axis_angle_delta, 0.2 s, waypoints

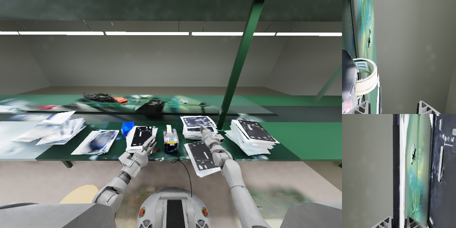R 553 -233 164, 99 10 -8, -8 -1 -100, 11. L 344 134 205, 92 -39 1, 0 0 100, 44. Base. Camera -119 25 672, 87 0 -50, 0 -100 0

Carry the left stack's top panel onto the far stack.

right position: 0.6 -0.5 -0.5; rotation: 0.01 0.45 -0.89 1.3; gripper: 0.0
left position: -0.1 0.0 0.0; gripper: 4.4
base: 0.0 0.0 0.0
